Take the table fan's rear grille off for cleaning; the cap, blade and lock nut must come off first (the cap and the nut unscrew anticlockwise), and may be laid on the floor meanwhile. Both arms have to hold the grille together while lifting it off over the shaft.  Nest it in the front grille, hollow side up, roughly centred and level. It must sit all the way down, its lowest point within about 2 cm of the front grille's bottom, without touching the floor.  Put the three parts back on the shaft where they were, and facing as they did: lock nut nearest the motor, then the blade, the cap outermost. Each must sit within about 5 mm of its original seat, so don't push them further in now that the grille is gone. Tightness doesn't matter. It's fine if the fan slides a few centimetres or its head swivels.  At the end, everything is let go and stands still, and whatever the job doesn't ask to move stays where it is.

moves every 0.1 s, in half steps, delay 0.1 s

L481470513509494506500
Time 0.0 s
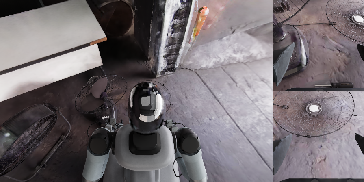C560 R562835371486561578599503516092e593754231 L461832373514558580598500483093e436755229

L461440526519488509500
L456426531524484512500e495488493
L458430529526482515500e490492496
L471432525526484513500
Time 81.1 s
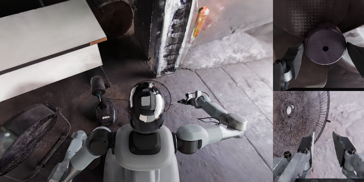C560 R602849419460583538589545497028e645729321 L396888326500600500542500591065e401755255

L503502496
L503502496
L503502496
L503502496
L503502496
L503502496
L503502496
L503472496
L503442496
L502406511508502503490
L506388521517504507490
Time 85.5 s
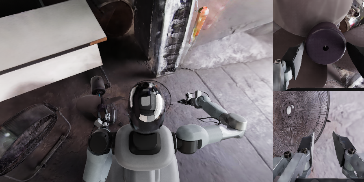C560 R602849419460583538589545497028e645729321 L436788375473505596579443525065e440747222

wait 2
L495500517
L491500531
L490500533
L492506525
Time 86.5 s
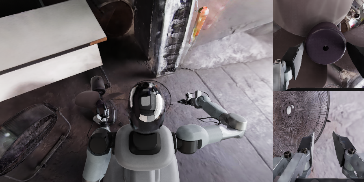C560 R602849419460583538589545497028e645729321 L433787383473504596579443525065e437753227

L498508512
L498506512
L499506508
L500504502
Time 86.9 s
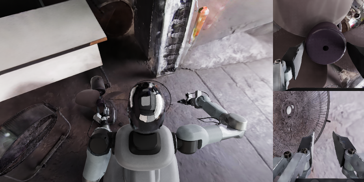C560 R602849419460583538589545497028e645729321 L433787386473505596578443525065e436755229

L498506500
L498506500
L500506500
L500506500
L500504500
hold
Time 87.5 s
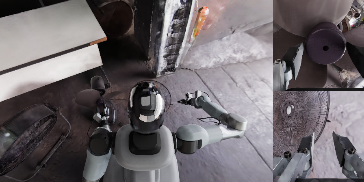C560 R602849419460583538589545497028e645729321 L433787386473505596579443525065e436756229

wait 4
L500500502
L497502506
L497502506
L499504506
L499504504e489504506
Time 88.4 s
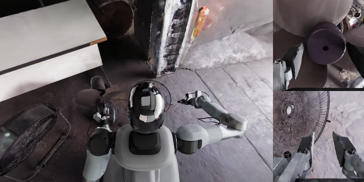C560 R602849419460583538589545497028e645729321 L432788387473505596578443525065e435757230

L499504504e489502506
L499504504
L499502506
L499502504
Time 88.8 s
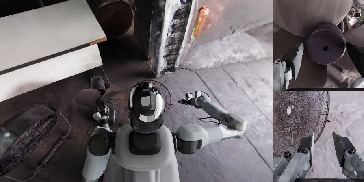C560 R602849419460583538589545497028e645729321 L432788388473505596579443525065e434757231

hold
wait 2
L498502512495500515490
L494502523491502531490
L493502527490502535490
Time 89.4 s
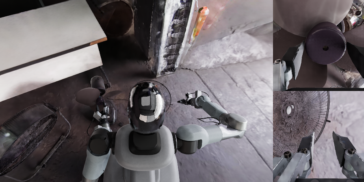C560 R602849419460583538589545497028e645729321 L432788390473505596583450526065e434759232

L492502523491502531490
L493502519494502523490e474510520
L493502515495500519490e475506518
L498502514495500517490
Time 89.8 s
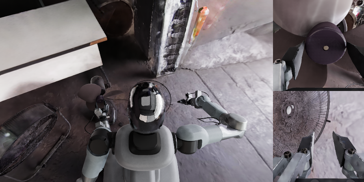C560 R602849419460583538589545497028e645729321 L430789394473505596591470527065e431762236

L498502514495502517490
L498502514495502517490
L496502510496500511490
L497502506491502529490
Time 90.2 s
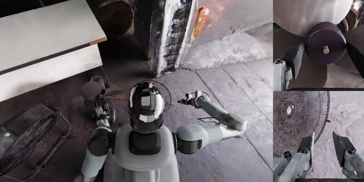C560 R602849419460583538589545497028e645729321 L430789397473505596595482527065e428763239

L498502500485502552490
L498502498484502558490
L500502498484504556490
L500502502490502533490
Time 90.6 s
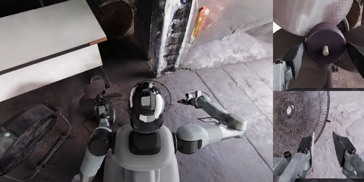C560 R602849419460583538589545497028e645729321 L430789397473505596595518525064e426763240

L500502502497500508490
hold
hold
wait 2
L498502500500500500514
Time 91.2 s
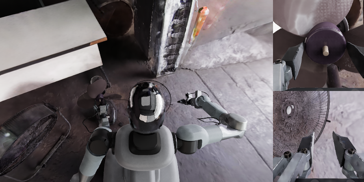C560 R602849419460583538589545497028e645729321 L430789398474505596593527524064e424762241

L500502498500500500512
L500502498500500500510
L498502500
hold
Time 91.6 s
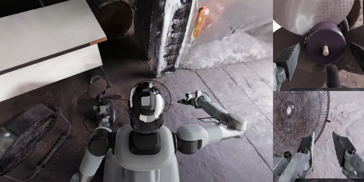C560 R602849419460583538589545497028e645729321 L430789398474505596593527524075e424762241

hold
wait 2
L507498471
L516496442
L521496427
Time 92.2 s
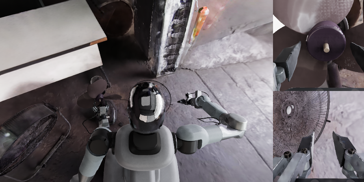C560 R602849419460583538589545497028e645729321 L430789392473505596593528524075e424759238

L517496448
L493518460496498497480
L472534461495494493480
L459550456491494492485
